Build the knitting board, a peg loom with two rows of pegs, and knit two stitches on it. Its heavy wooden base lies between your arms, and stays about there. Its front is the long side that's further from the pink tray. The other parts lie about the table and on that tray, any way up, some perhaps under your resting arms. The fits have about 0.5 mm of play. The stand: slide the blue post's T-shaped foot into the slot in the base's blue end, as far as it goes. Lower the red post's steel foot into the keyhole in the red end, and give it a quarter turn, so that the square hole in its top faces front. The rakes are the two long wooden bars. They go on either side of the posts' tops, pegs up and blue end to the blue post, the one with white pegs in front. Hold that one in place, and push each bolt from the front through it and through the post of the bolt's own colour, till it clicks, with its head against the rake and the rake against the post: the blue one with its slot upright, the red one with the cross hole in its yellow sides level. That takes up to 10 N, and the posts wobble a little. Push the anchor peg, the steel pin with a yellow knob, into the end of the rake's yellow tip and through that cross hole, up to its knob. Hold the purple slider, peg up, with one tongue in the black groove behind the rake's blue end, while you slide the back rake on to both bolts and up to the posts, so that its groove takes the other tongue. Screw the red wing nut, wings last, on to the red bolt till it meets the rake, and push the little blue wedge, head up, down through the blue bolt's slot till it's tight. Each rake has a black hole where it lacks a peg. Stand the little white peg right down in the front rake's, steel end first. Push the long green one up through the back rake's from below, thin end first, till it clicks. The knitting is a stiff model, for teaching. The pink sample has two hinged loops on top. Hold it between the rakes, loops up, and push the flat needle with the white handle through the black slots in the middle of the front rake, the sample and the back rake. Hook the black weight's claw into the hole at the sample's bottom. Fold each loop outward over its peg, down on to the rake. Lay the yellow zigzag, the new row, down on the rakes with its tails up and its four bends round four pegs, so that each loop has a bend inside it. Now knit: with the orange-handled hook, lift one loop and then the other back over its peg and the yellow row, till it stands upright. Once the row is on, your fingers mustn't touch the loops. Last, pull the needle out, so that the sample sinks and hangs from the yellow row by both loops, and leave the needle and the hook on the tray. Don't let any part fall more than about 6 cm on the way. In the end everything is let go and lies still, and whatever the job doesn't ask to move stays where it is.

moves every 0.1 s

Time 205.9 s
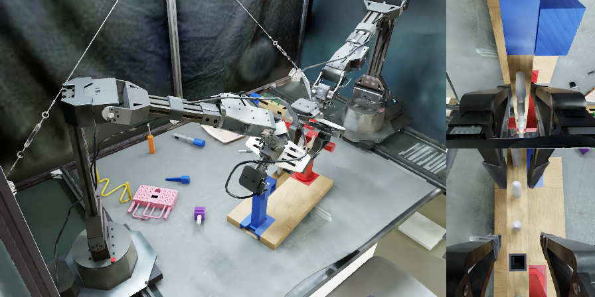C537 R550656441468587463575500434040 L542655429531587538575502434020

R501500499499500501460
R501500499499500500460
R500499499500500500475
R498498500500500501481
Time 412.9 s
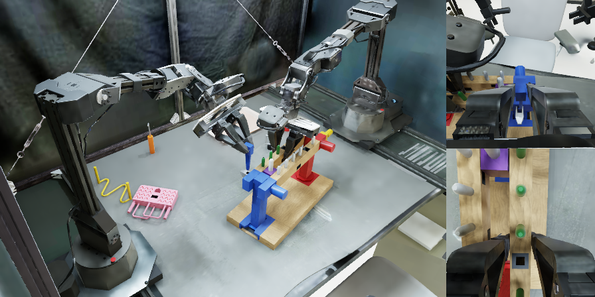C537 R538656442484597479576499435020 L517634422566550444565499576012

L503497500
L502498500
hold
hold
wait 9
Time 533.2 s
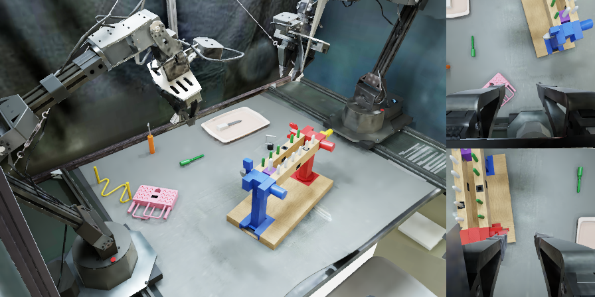C537 R545617480468589468567497426028 L481614424522595522445494583039

R524493504 L508503526498498505500
R519497505 L505503520499499504500
R517500505502500498500 L504503518499499503500
R517501505 L503503518499499503500
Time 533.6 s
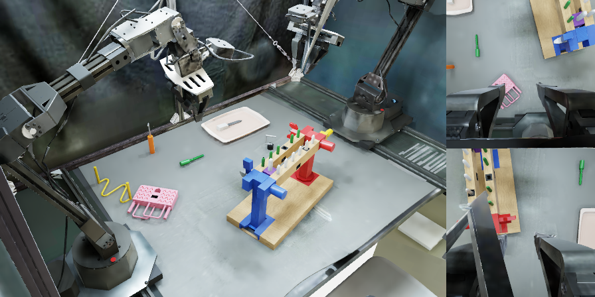C537 R553614482467589469566498425028 L484617432516597519444493583039

R514501504 L502502516500499503500
R510502503 L501501513
R507503502 L500499510501499501500
R507503501502501498500 L500498509500499501500
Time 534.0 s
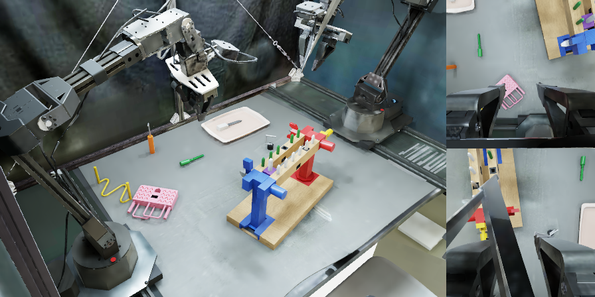C537 R558613484467589469566498425028 L485619436512598518444492582039

R506504501 L500498509
R506504501 L500498508
R506503501 L500498508501499500500
R503505501 L500496506
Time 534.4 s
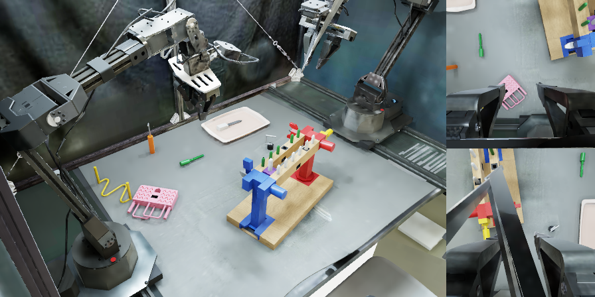C537 R560612484467589469566498425028 L485621438511598517444492582039

R500506499 L500495503
R498507499 L499494502
R497506498 L498495502
R498506499 L498494501
R498506499 L498495501
R497506498 L499495501
R497506498 L498495501
R497506498 L498495501
R497506498 L498495501
R497506498 L498495502
R497506498 L498495501
R497506498 L498494501
R497506498 L499495501
R511504505 L500504512499500502500
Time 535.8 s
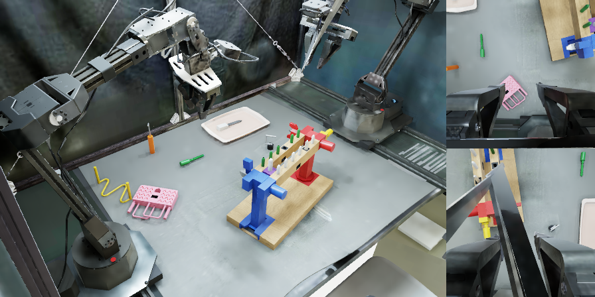C537 R561612485467589470566498425028 L486620439510598517443492582039

R524502511502501498500 L502512524498499505500
R533501515502502498500 L502519533496498507500
R522503509 L501513522498499504500
R521507511502501498500 L500514521498499504500
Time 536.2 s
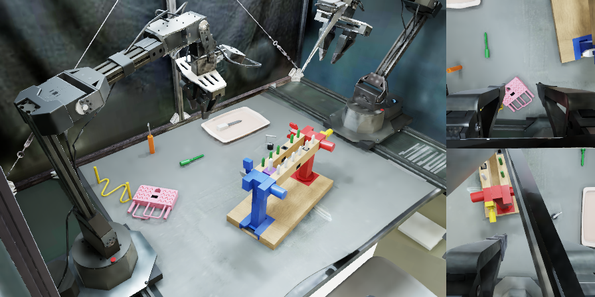C537 R572610490466589470564498423028 L486626448504599513443491582039

R524511514503502498500 L500518525497499504500
R529512518503502498500 L499523531496499505500
R524519515503501498500 L497525531496499505500
R518525512502501498500 L495526530496499505500
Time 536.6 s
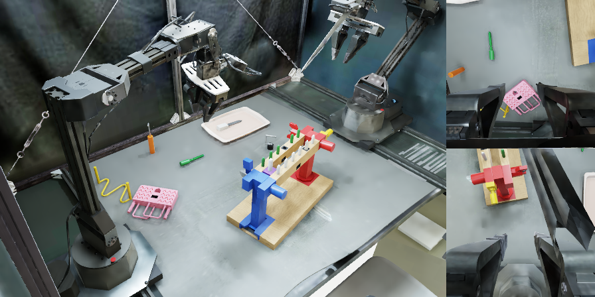C537 R582614496465589471562499422028 L486636458497600507443492582039

R513528510502501498500 L495527528496499505500
R506520505502501498500 L493528527496499505500
R500512500503500497500 L492528525496499504500
R497507498503500497500 L491528524496499504500
